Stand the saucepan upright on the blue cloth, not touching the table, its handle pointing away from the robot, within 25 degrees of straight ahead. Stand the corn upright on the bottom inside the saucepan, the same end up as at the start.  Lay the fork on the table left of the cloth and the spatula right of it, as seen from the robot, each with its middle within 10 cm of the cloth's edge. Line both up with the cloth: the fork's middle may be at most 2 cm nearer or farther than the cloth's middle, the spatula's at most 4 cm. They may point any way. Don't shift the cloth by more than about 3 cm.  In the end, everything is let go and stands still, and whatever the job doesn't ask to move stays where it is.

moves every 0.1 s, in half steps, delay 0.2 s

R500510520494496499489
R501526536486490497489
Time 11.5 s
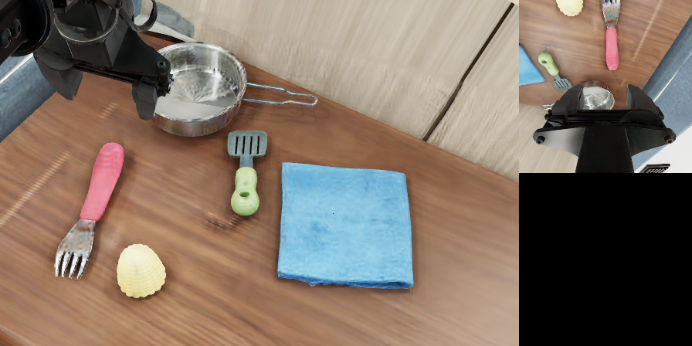C552 R476616361498596527404490527049

R500540548482488500493
R496548549478484498500
R496550549478484498500
R496548551480484498500
R496536528486488497500
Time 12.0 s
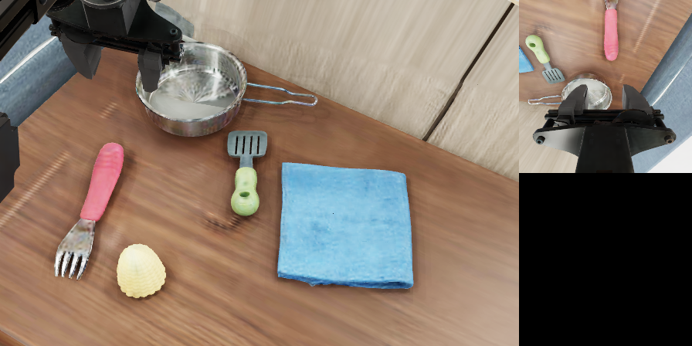C552 R476620372496598518403492523039

R496536524486490497500
R496532524486490497500
R496532526488490497500
R496536518486490497500
R497530516490492497500
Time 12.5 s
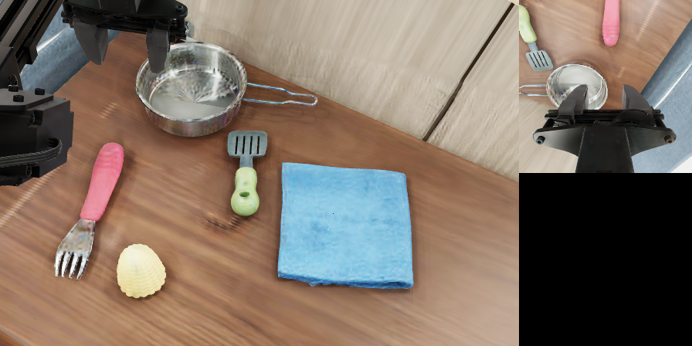C552 R476626382496600509401495516039

R499528512490492499500
R499524508492492499500
R498520504494494499500
R498520500492496499500
R496520502492494499500
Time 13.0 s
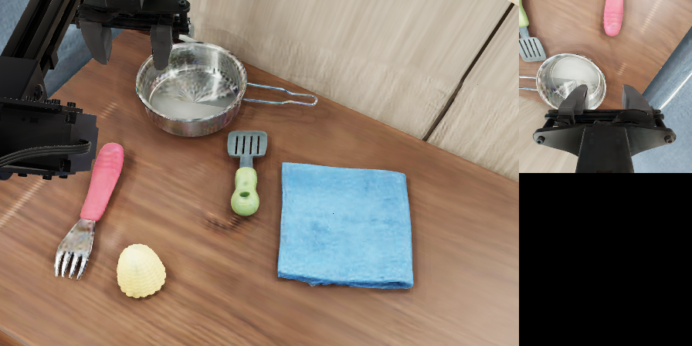C552 R476630386496600504401496512039

R498522504492494499500
R498520502494494499500
R498518496494496499500
R498510496496496498500
R498508496
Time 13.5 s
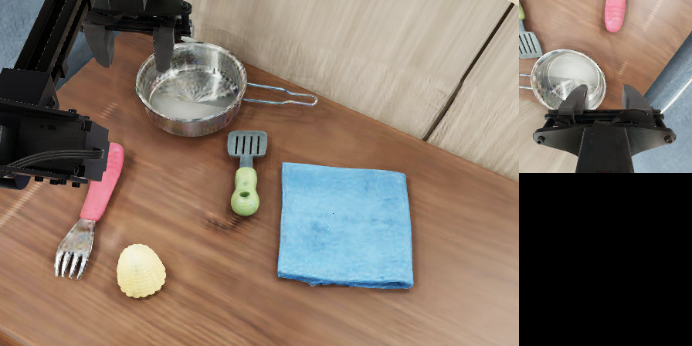C552 R476633388496600501401496510039

R498506496
R498506496
R498506496
R498504496
R500504496
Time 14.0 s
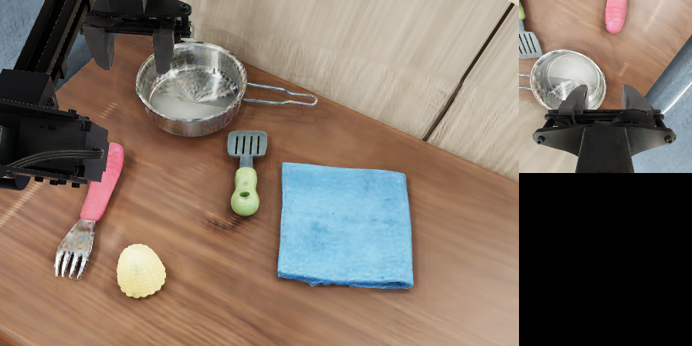C552 R475633388497600500400497509039

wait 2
R504516502
R506528501
R506532501
R508532499
R508528499
R508524497
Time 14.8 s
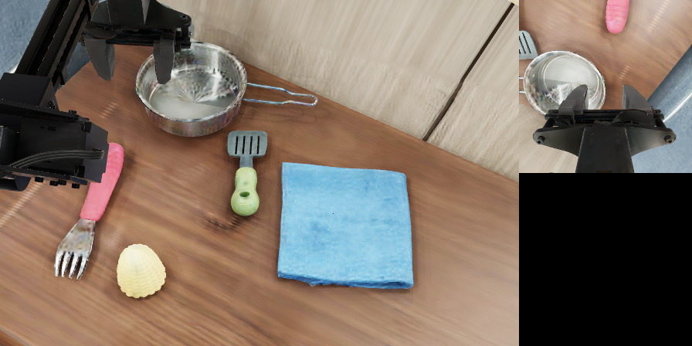C552 R475637388497600500400497508039

R508520499
R508520499
R508520499
R508516499
R506512499
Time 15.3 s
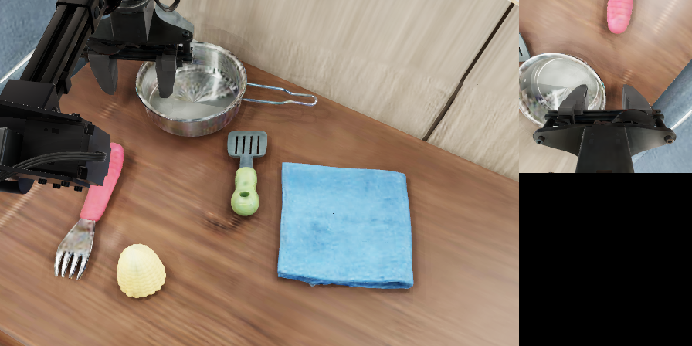C552 R475641388497600500400497507039

R504508500
R504504500
R506504499
R504504500
R504504500
R504502500
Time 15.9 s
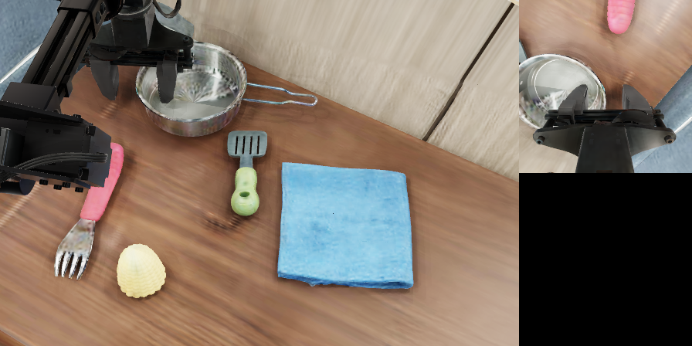C552 R475643388497600499400497507039

hold
hold
R502500500500500500461
R500502500500500500461
R500502500500500500476
R500500500500500500492
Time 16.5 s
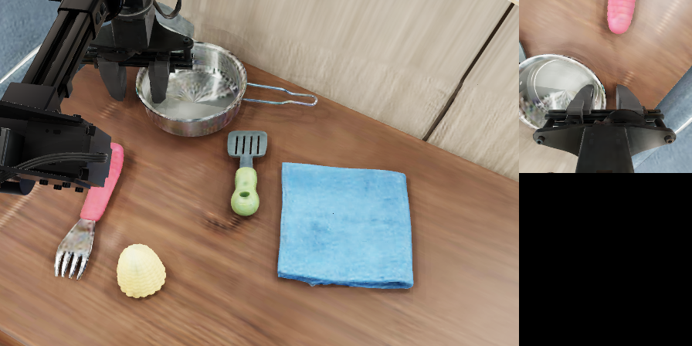C552 R475643388497600499400497507017

R500502500500500500492
R500500500500500500492
R500482500
R500466500
R502458496500494500492
R503454492502490500492
R503466494502494500492
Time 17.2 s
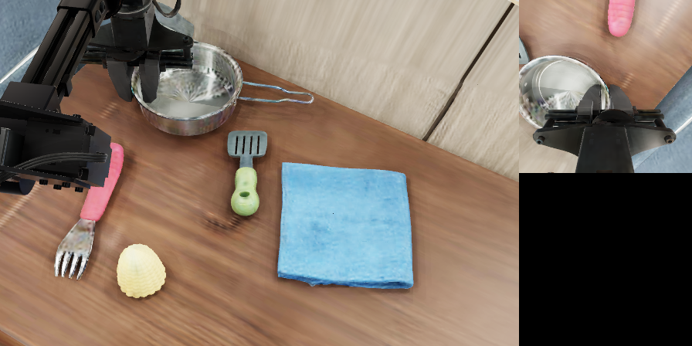C552 R475642387497600498400497506009

R504472500
R504486498
R504488498
R504488500
R504488500
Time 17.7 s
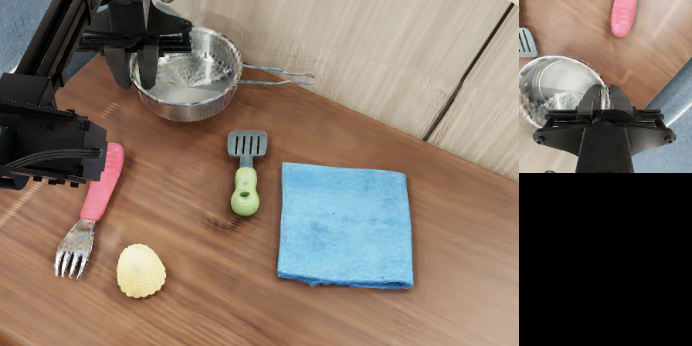C552 R475638387497600499400498502009

R504490500
R502492500
R500496500
hold
hold
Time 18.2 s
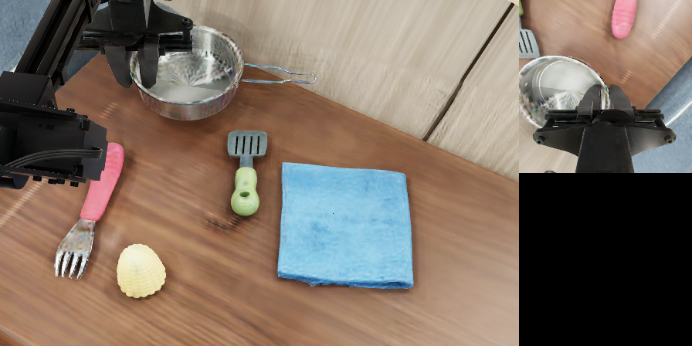C552 R475637387497600499400497502009

hold
R509482483500486500492
R517466464500472500492
R530462449502470500492
R539468444504470500492
R543480440502470500492
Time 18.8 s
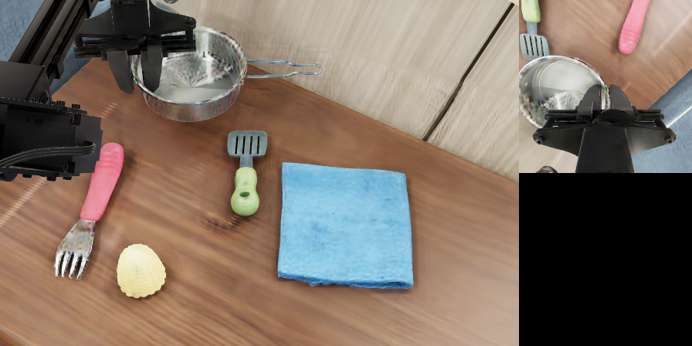C552 R476634382497600497401497488009

R545484442504470498492
R547488440502468498492
R549492442502470498492
R551498441502470498492
R553500441502470500492
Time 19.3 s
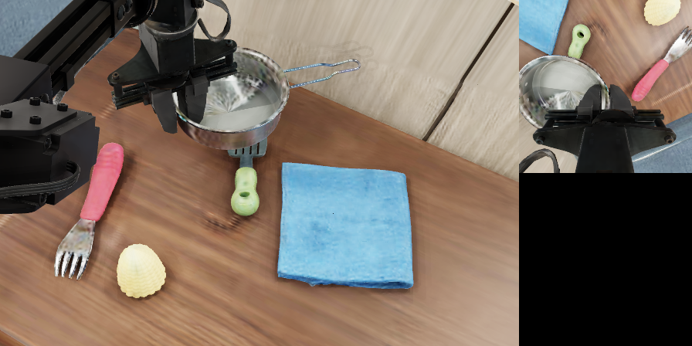C552 R485631368498600497410497457009

R555504443502470500492
R555506445502470498492
R556510447502470498492
R556512447502470498492
R556516453502474500492
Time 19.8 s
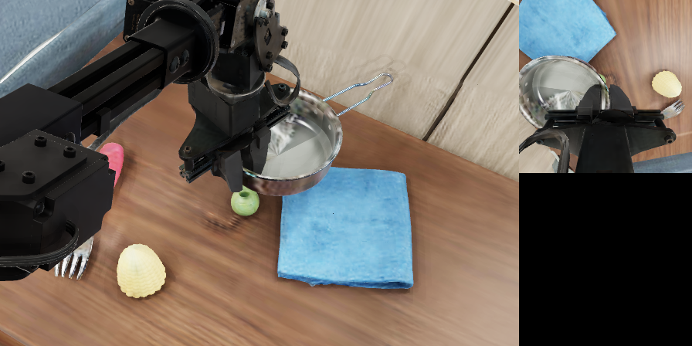C552 R497632352499600498430497428009

R549518460500478500492
R540516470500484498492
R528520479500486500492
R523522484502488500492
R517524486500490500492
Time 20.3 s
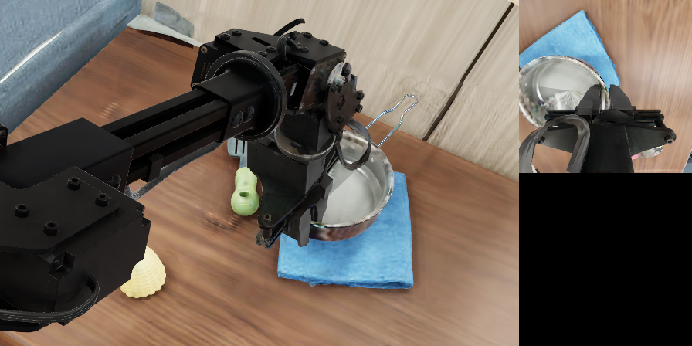C552 R506635344500600498446498416009

R513522489498492500492
R509518493
R504520498500496500492
R504522498
R502524498
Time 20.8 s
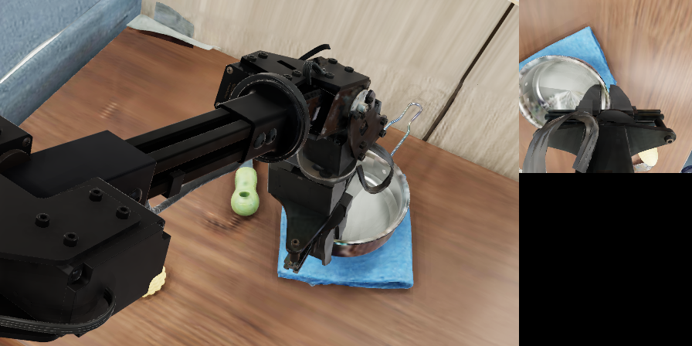C552 R509637341501600499452500412009

R500524498498498502492
R500518498
R500512500
R500508500
R500508502
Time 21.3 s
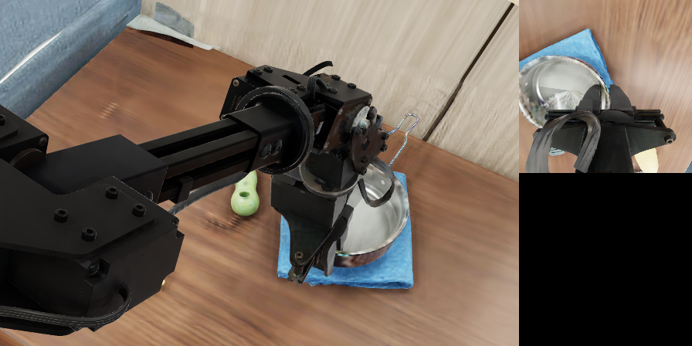C552 R510641341500600499454499411009

R500508500
R500508502
R500506500
hold
hold
hold
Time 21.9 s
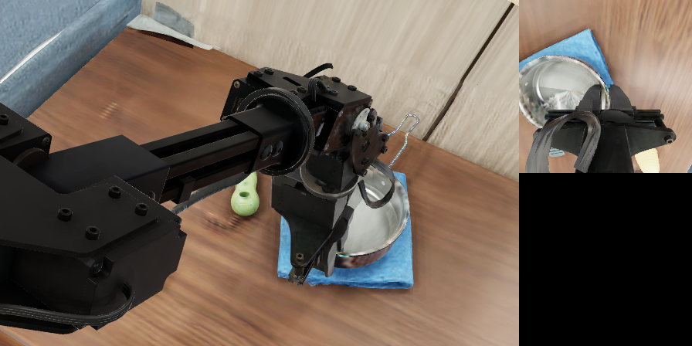C552 R510641341501600499454499411009

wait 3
R500500500500500500540
R498502500500500500540
R500500500500500500532
R500498500500500500513
hold
hold
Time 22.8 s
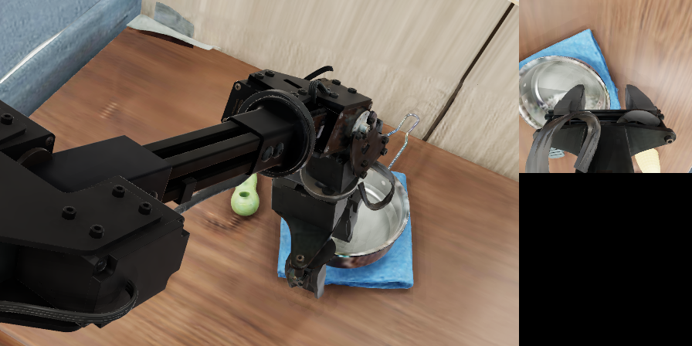C552 R510642341501600499454499411048

hold
hold
R498474500500506500500
R498450502500512500500
R493444517502528498500
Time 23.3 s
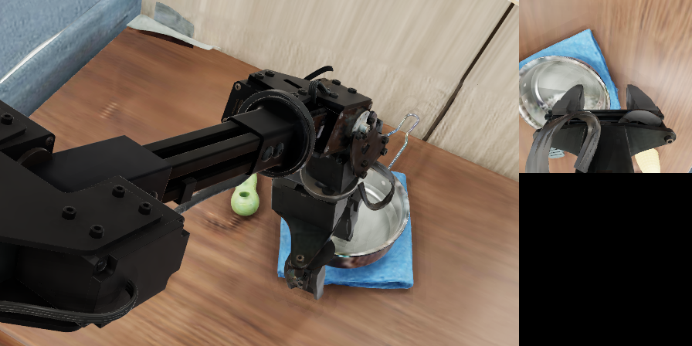C552 R510642341500600498454499411049

R491444533504538496500
R484458546502538498500
R479468554502538498500
R471480559502536498500
R467492557500534500500
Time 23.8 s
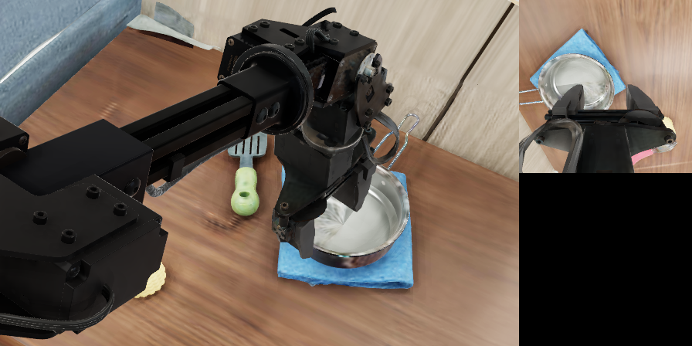C552 R510631345499600498429498430049

R469498559500536500500
R469504559500536500500
R467508557498536500500
R467510557498536502500
R467516555498536500500
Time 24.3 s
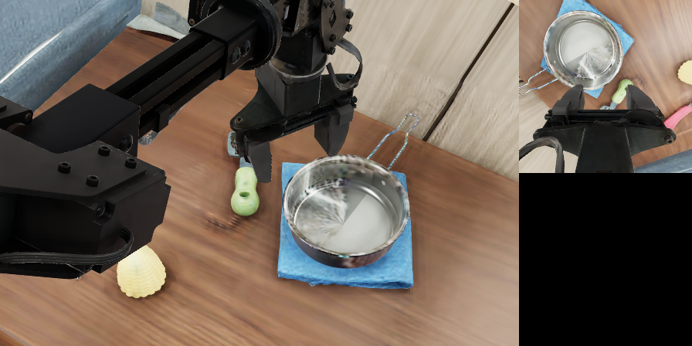C552 R506629360499600499407499463049

R470518549498534500500
R477516534498520500500
R480516528500516500500
R484514523500518500500
R484512523500516500500
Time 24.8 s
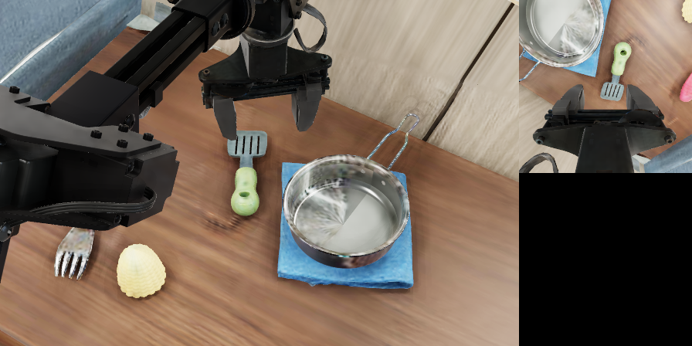C552 R502632369498600499401498486049

R484512519498514500500
R485508515500510500500
R487510511500508500500
R491510509500510500500
R489514509500512500500
